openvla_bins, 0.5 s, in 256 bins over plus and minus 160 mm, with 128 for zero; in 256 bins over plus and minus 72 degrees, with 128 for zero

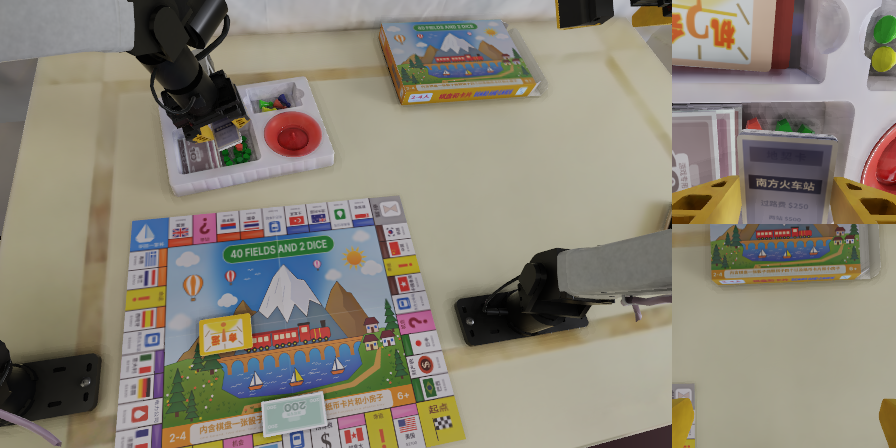R 318 -244 445, -14 -1 99, 99 -10 14, 94. L -186 -160 619, 12 26 96, 92 -39 -1, 42. Camera 558, 10 -45 -89

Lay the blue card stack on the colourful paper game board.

128 128 128 128 128 128 255 128 128 129 128 128 128 101
